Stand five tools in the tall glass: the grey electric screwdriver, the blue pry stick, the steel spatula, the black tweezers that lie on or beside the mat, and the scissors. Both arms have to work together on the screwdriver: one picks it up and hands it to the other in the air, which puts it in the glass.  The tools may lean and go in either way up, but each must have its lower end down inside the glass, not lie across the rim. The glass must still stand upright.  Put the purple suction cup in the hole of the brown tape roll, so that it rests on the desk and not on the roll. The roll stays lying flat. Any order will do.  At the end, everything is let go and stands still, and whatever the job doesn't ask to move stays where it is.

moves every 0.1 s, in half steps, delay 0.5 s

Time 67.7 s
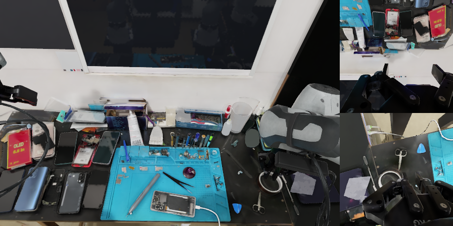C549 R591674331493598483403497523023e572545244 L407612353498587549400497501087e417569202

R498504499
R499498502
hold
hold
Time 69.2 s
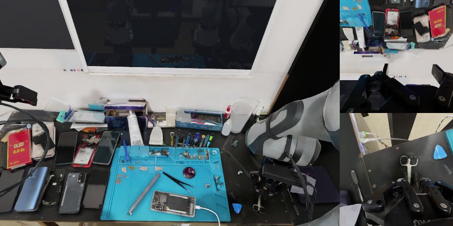C549 R593704325487591461405500531023e578547286 L407612353498587549400497501087e417569202

R499514504
R499514504
R499514504
R500500500
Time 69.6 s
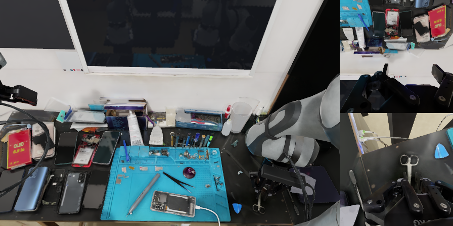C549 R593706325487591461405500531023e579548288 L407612353498587549400497501087e417569202

hold
hold
hold
R500502500500500500478
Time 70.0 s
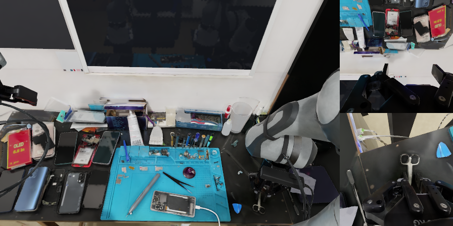C549 R593708325487591461405500531023e579548290 L407612353498587549400497501087e417569202

R500502500500500500478
R500502500500500500481
R500502500500500500490
R500502500500500500490
R500502500500500500490
hold
